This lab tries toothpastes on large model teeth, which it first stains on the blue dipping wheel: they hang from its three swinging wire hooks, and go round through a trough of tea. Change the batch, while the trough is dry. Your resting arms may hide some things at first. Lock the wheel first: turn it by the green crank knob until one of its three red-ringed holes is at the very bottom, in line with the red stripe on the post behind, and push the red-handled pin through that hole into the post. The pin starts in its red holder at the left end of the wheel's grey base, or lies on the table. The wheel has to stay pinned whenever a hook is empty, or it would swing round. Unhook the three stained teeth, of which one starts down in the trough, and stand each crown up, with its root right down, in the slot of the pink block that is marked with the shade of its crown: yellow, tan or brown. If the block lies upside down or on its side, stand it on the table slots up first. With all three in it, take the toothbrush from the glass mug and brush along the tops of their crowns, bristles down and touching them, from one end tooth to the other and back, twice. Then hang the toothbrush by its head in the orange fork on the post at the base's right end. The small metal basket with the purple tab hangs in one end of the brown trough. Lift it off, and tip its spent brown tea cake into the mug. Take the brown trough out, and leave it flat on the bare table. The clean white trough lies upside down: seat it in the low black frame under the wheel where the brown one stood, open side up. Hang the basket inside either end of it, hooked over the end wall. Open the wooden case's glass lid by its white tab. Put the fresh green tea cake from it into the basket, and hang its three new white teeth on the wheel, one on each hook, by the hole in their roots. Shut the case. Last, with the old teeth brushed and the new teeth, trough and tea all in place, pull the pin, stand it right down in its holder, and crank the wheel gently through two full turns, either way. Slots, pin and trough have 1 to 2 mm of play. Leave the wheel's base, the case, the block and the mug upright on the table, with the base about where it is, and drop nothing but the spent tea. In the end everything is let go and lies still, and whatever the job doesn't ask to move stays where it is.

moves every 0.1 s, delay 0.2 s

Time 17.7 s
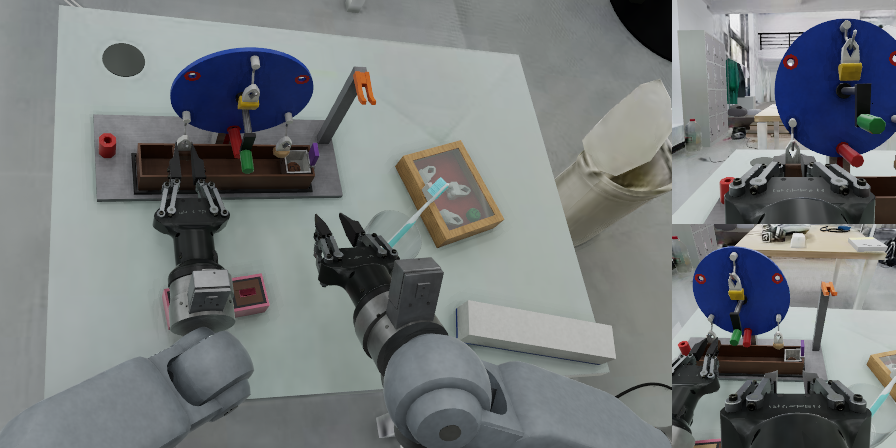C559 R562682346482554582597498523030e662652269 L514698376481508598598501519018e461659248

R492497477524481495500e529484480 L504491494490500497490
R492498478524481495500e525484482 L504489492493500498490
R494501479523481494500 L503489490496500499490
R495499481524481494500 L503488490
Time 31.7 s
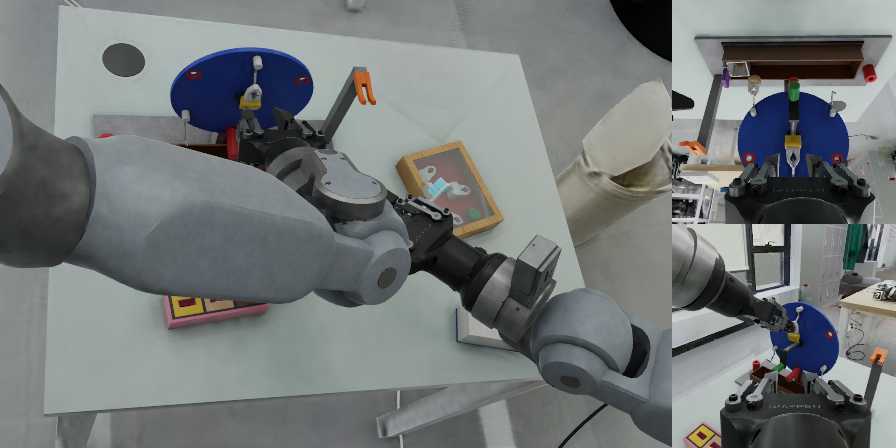C559 R562666348430535562567500575030e690617261 L530667371484556581402500481033e469578288

hold
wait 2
L498503506
L498506510500501501500
L497508510
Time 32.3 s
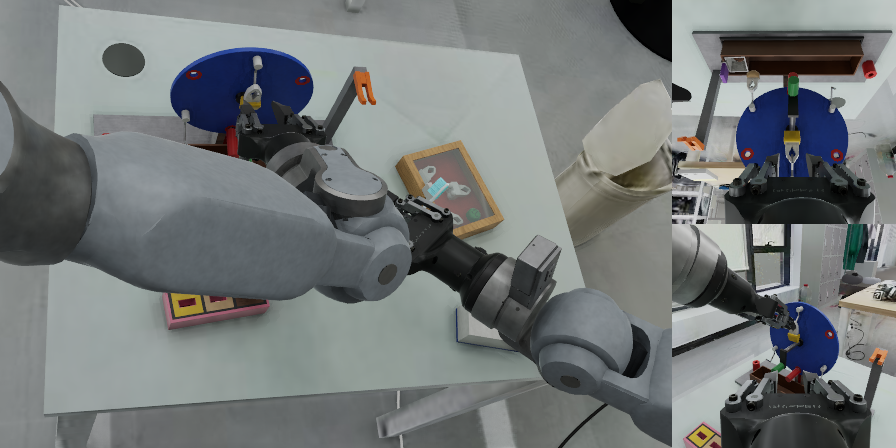C559 R562666348430535562567500575030e690617261 L530666372484556581402500480033e469578288

L498505507
L498504506
L499504506
L499505506
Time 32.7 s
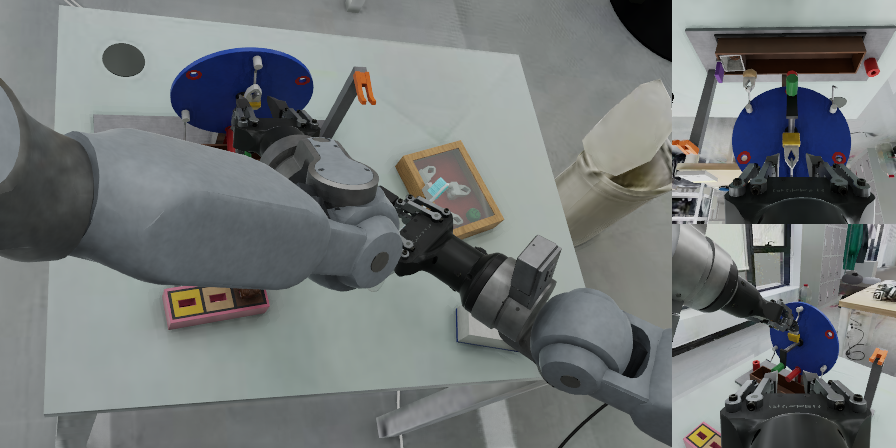C559 R562666348430535562567500575030e690617261 L529669375484556581402499481033e469579289

L499504507
L499504506e497509500
L499502504e496507500
hold
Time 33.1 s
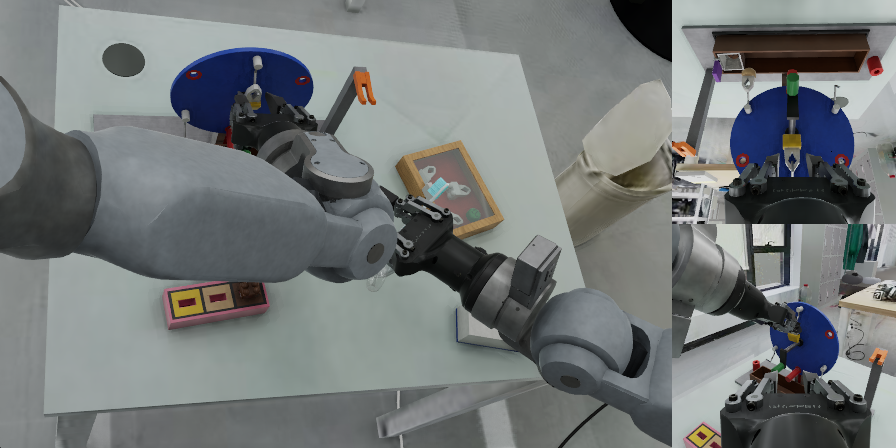C559 R562666348430535562567500575030e690617261 L529671378484555582402499481033e470581289

L500499501500500500475
L500499501500501500475
L500499501500501500482
L500499500500500500490
